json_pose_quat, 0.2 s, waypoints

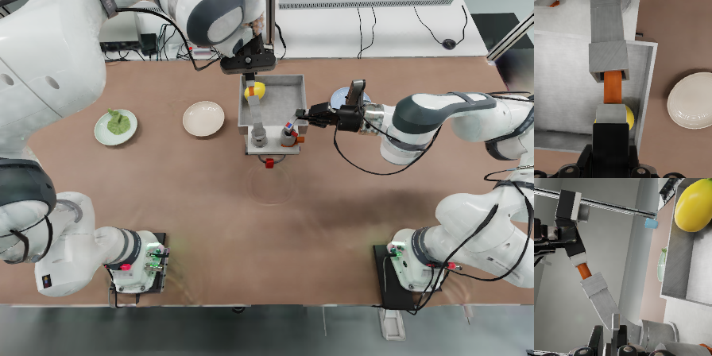R 363 -78 365, 18 98 -12, 21 -16 -96, 13. L 470 74 439, 26 1 -96, -10 99 -1, 28. Camera -54 20 937, 35 1 -94, -1 -100 -1
{"right": {"position": [0.363, -0.078, 0.365], "rotation": [0.648, -0.749, -0.020, -0.139], "gripper": 0.013}, "left": {"position": [0.470, 0.074, 0.439], "rotation": [0.134, -0.053, 0.990, 0.000], "gripper": 0.028}}

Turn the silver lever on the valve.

{"right": {"position": [0.364, -0.077, 0.365], "rotation": [0.647, -0.749, -0.020, -0.139]}, "left": {"position": [0.499, 0.068, 0.460], "rotation": [0.147, -0.059, 0.987, 0.013], "gripper": 0.000}}
